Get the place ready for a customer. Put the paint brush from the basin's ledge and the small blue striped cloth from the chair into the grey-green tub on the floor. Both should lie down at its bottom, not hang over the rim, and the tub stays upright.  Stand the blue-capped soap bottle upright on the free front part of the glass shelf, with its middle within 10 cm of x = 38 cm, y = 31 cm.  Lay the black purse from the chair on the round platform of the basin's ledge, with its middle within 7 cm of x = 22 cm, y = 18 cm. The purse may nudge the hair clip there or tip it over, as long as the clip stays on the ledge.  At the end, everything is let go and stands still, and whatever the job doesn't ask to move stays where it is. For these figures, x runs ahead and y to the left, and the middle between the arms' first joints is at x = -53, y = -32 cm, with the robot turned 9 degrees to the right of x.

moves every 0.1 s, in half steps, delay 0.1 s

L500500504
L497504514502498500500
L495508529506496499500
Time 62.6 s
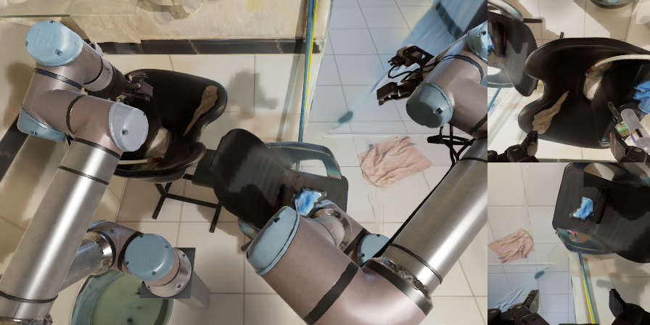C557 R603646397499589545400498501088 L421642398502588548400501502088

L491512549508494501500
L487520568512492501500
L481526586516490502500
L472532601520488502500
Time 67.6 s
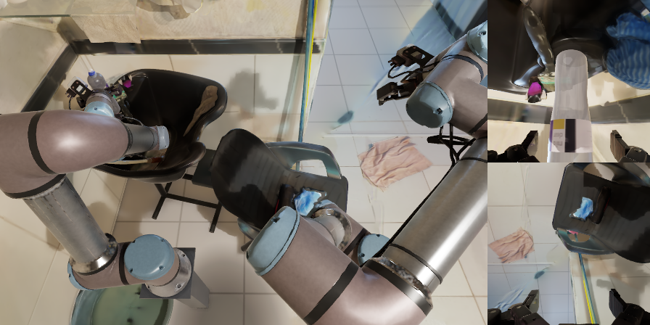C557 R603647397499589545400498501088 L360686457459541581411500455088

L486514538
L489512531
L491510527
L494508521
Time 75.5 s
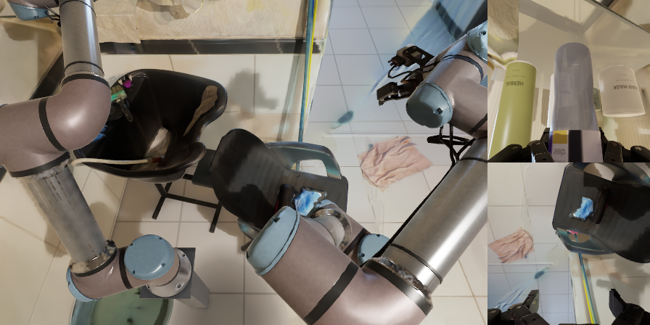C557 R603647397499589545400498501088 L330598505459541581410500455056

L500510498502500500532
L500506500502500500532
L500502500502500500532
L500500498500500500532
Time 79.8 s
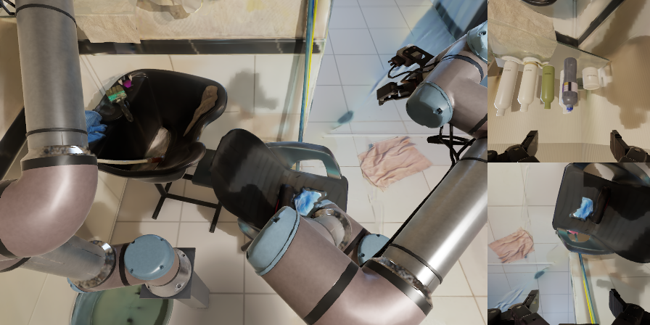C557 R603647397499589545400498501088 L360557444459541582410500456088

L516670577485498487500
L526740594478498484500
L522706578482498486500
L530752577478496484500
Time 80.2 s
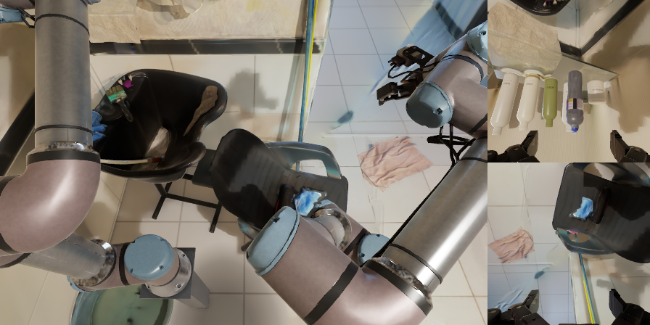C557 R603647397499589545400498501088 L362578454461548579411502455088

L539796568474496483500
L533746551478496486500
L544794540474496484500
L532720523481496490500
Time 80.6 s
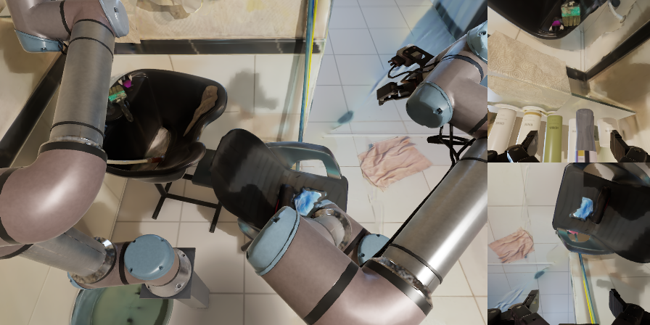C557 R603647397499589545400498501088 L366609461463557573412503453088

L543768510477494488500
L532704501483496492500
L543754484479494488500
L548788461475494488500
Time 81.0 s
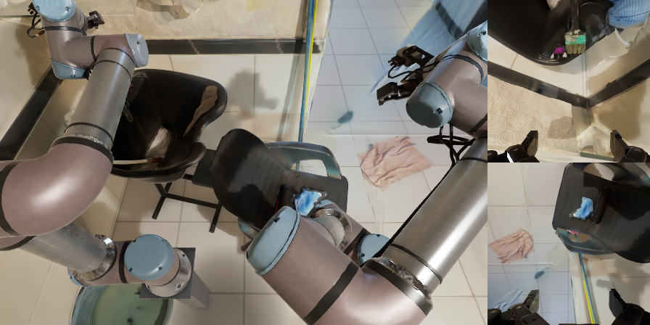C557 R603647397499589545400498501088 L370637463465565568413503451088

L539738464479494490500
L543756443477494490500
L541750426477492490500
L532694436481494494500
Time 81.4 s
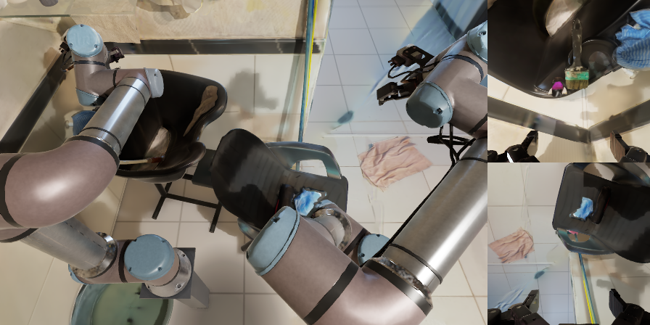C557 R603647397499589545400498501088 L376668458466572560414502449088

L531686429481494494500
L525660431483494496500
L520630440487496495500
L514590456490498497500
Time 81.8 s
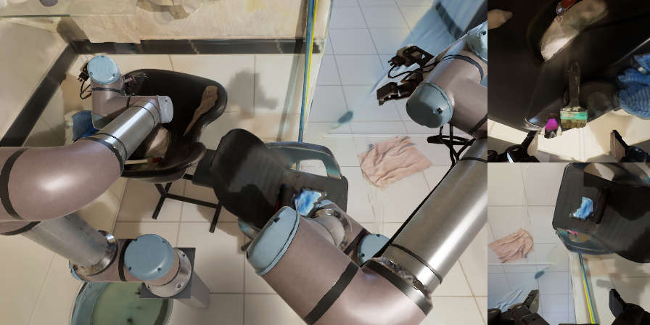C557 R603647397499589545400498501088 L379690450467577554416501447088

L507556471494498499500
L504530483
L501516492
L502508496
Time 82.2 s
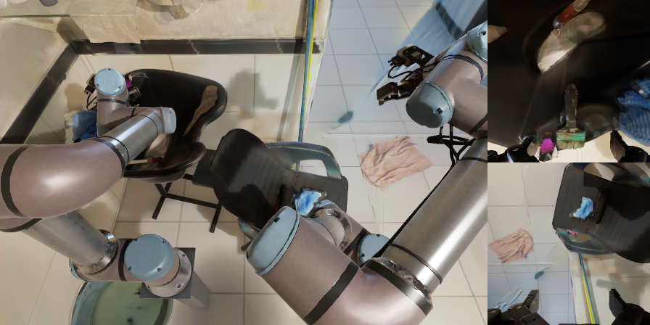C557 R603647397499589545400498501088 L380696446467579552416500446088

L500506498
L500504498
hold
hold
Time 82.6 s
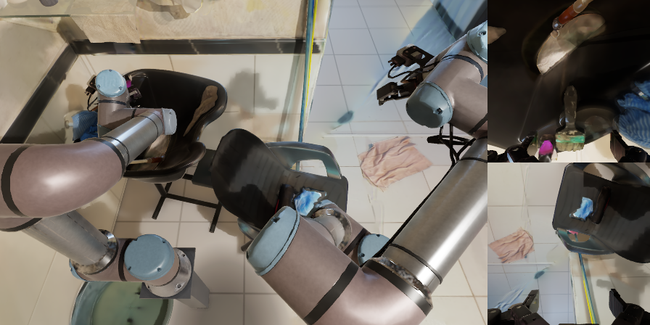C557 R603647397499589545400498501088 L380697446467579551416500446088

hold
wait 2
L497508506496500496478
L493518515491500493478
L490526521485500489478
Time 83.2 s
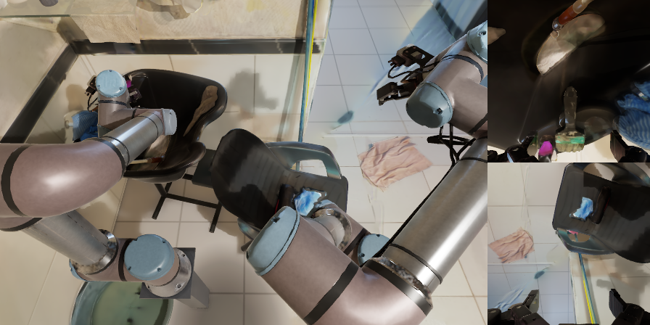C557 R603647397499589545400498501088 L380698446467580551416500446088

L486530525483500488490
L484532526481500488492
L484532526481500488500
L483534526481500488500
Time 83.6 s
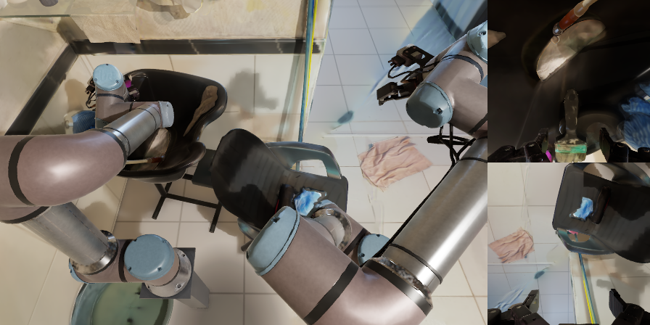C557 R603647397499589545400498501088 L379701449471585544416500446066

L483534528480500486500
L483536528480500486500
L485534528480500486500
L485534528480500486500
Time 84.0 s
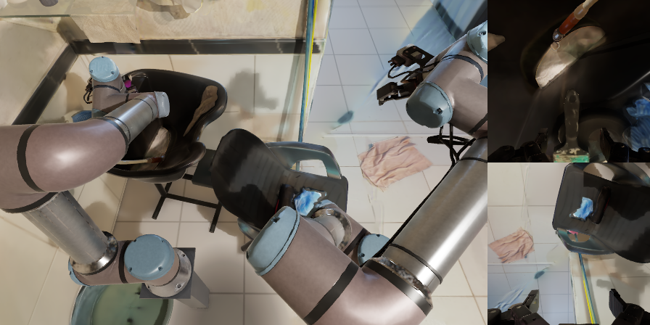C557 R603647397499589545400498501088 L377706452476590537416500446067

L485534528480500486500
L485534528480500486500
L483536528480500486500
L484534526481500488500
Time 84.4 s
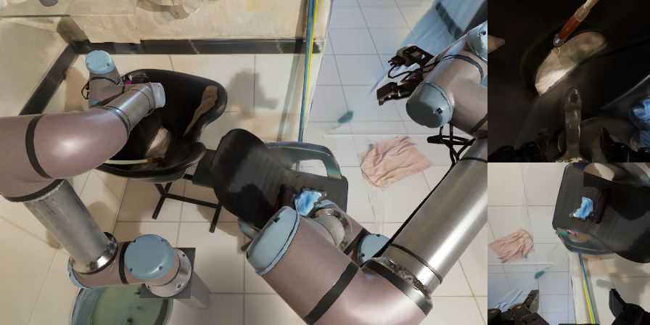C557 R603647397499589545400498501088 L375710455481594530416500446067

L484532526485500489500
L484532526489500493500
L486528523494500497500
L488524521
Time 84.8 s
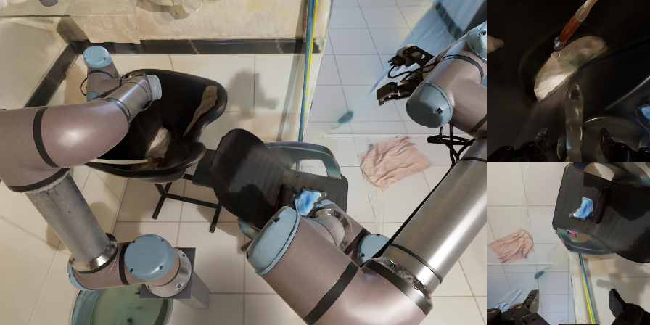C557 R603647397499589545400498501088 L373714458485596524416500446067

L490518517
L491514513
L493508511
L495506507
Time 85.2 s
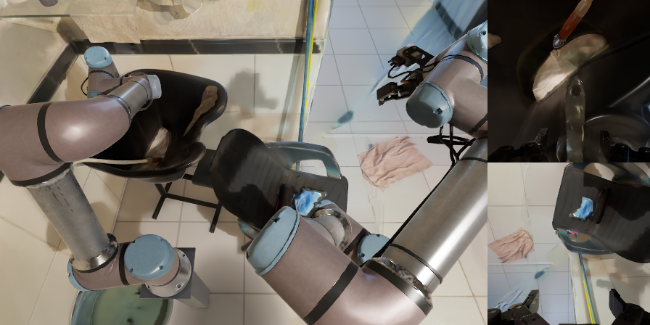C557 R603647397499589545400498501088 L372717460485596523416500446067

L496502504502500500460
L498500504502500500460
L498500502500500500460
hold
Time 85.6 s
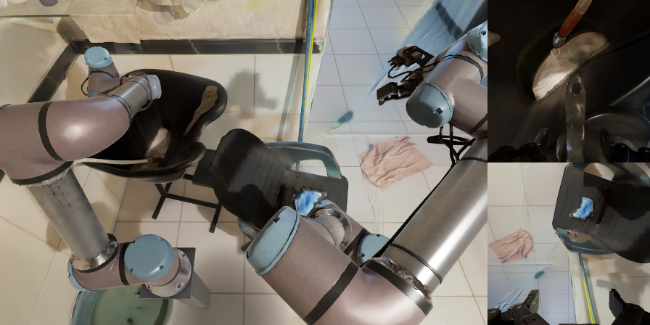C557 R603647397499589545400498501088 L372717461485596523416500446053

L498500500500500500460
L498500500500500500462
L498498502500500500474
L500498502500500500474
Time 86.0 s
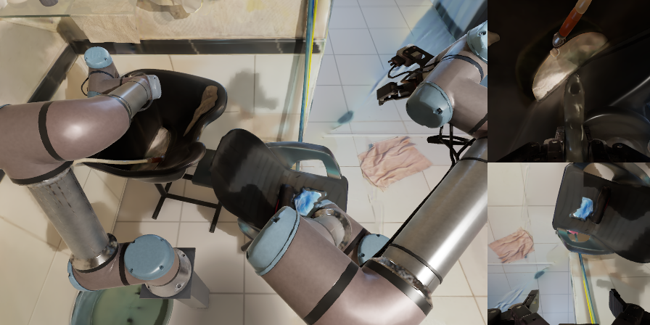C557 R603647397499589545400498501088 L372717461485596523416500446024

L500498502500500500477
L500500500500500500477
L500500500500500500477
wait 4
L509468485
L515436472
L514404442
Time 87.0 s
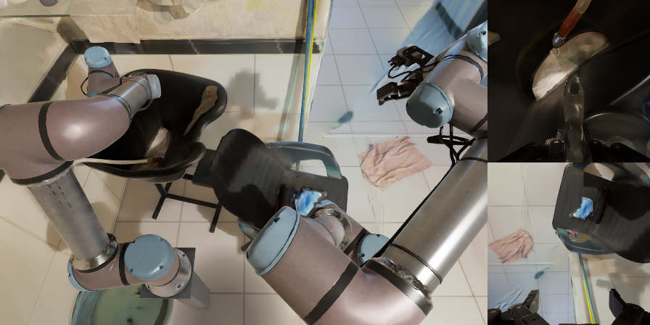C557 R603647397499589545400498501088 L372715460485596523416500446024

L512386416
L499384388
L489386368
L479392355
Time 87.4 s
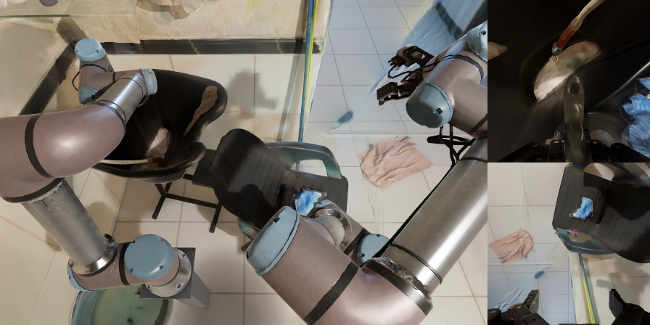C557 R603647397499589545400498501088 L373702450485596523416500446024

L482420385
L480424381
L480422377
L476416366
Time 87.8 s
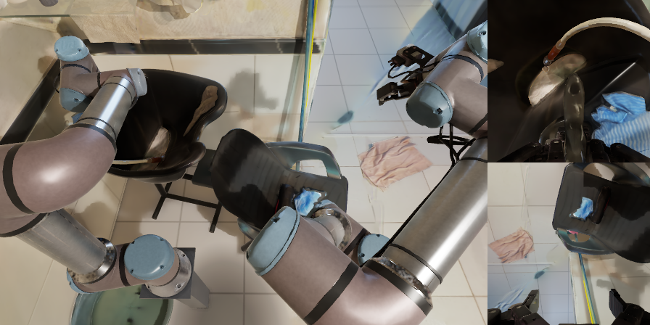C557 R603647397499589545400498501088 L370691435485596523416500446024

L475408356
L473404350500502500490
L472402346
L480426381
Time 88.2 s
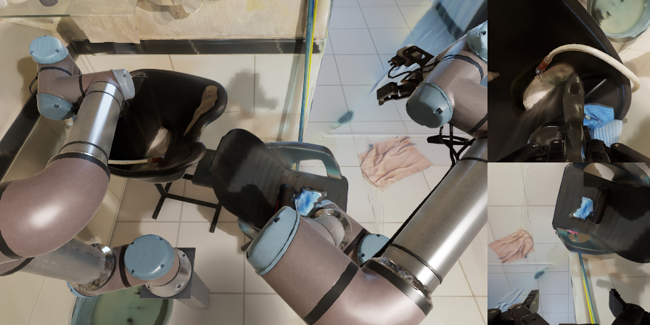C557 R603647397499589545400498501088 L367680418485596523416500446024

L480426381
L480426377
L478418365
L483434391
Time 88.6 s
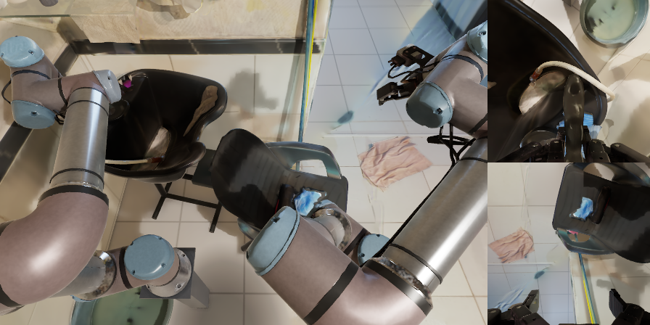C557 R603647397499589545400498501088 L364670404485596523415500447024

L488454423
L494470456
L496484478
L499492490
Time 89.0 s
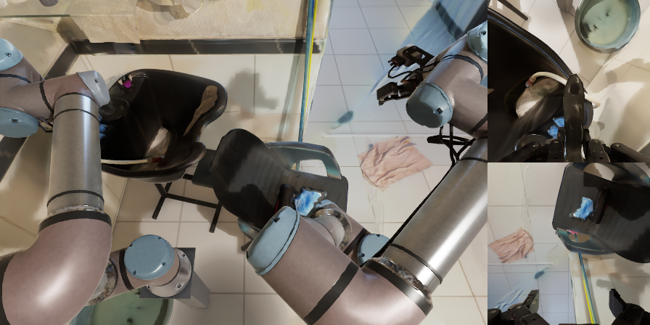C557 R603647397499589545400498501088 L363665395485596523415500447024

L500494496
hold
hold
hold
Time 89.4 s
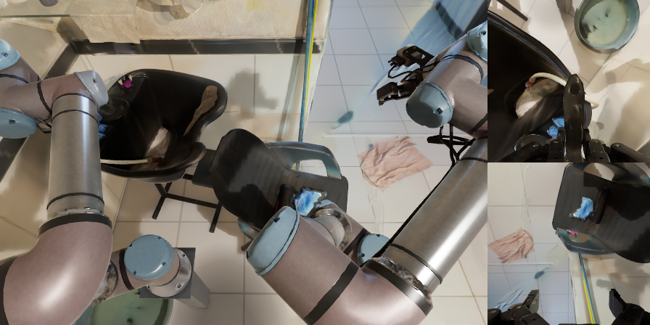C557 R603647397499589545400498501088 L363664394485596523415500447024

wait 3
L496506500500502500490
L488518497498504498490
L471538493498506498490
L452562485496508496490
L433590477494510497490
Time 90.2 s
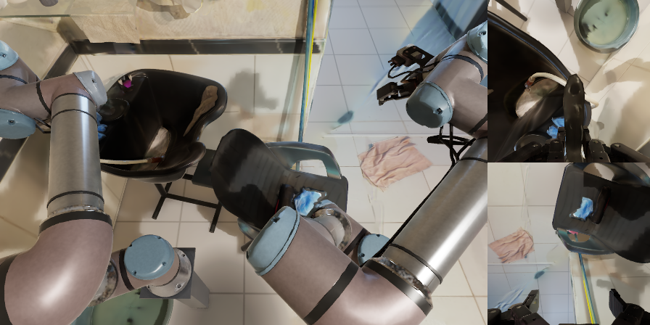C557 R603647397499589545400498501088 L361667394486596523414500448024

L414616462493512495490
L398640448493516495490
L386662427493518493490
L378682404493520493490
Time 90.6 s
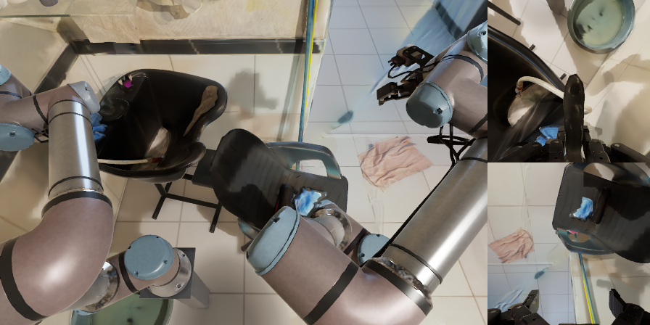C557 R603647397499589545400498501088 L350681389489597521412501453024

L375698378495522490490
L405656399497518492490
L411664378499518492490
L419674357501520492490
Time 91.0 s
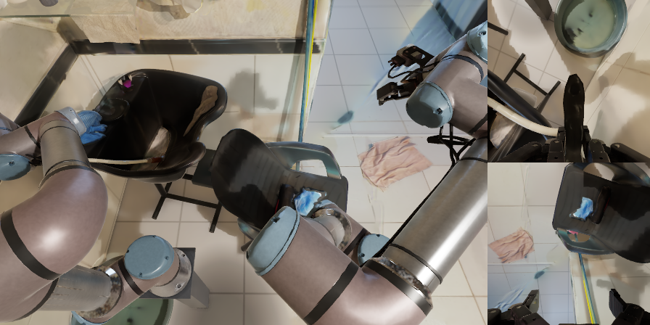C557 R603647397499589545400498501088 L336702377494598520408503461024

L424694327505522491490
L445656355503518494490
L459664335508520495490
L476666320510520495490
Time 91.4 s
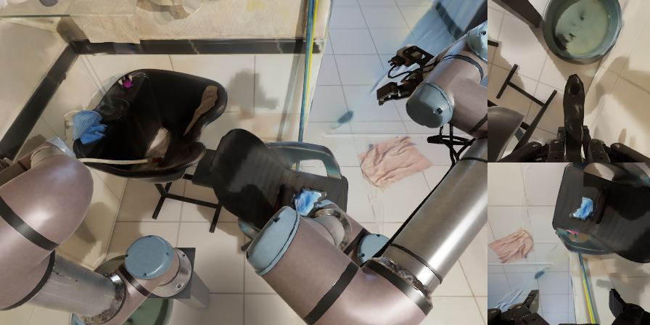C557 R603647397499589545400498501088 L327722359499598522405506468024

L493680296514522497490
L501642335510516497490
L521642327514518499490
L541638325514518501490
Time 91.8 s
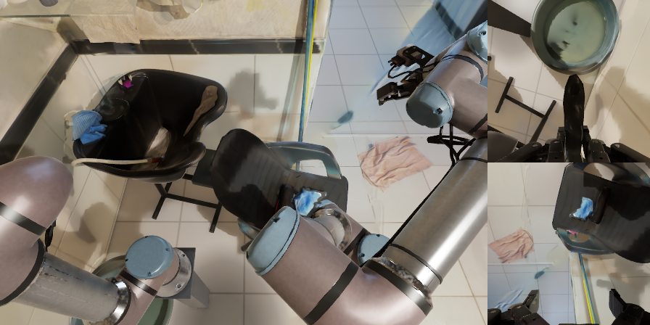C557 R603647397499589545400498501088 L325741337502596527403509476024

L560642315519518504490
L579640311519518506490
L595630322521518508490
L606614339521516510490
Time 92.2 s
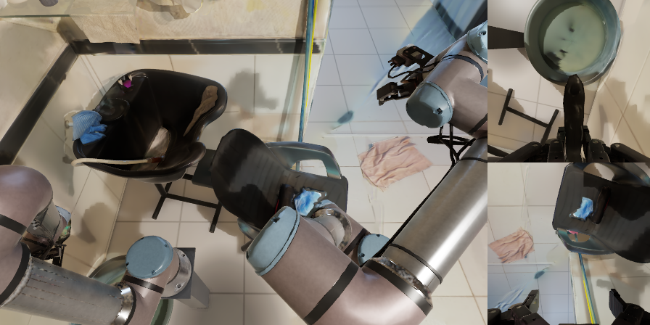C557 R603647397499589545400498501088 L332758315503594533402508485024

L610598358519514512490
L609580381517512512490
L603566403515510513490
L591550425513508513490
